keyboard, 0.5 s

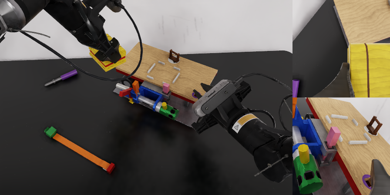R 116 437 364, -41 26 87, 77 -40 49, 16. L -106 374 450, 29 89 34, 64 9 -76, 72. Camera 567, -2 78 62, 100 3 0

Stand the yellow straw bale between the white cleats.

R> d1 f1 i1 q1 l1 x1 L> d69 f14 w6 k1 q9 l3 x41
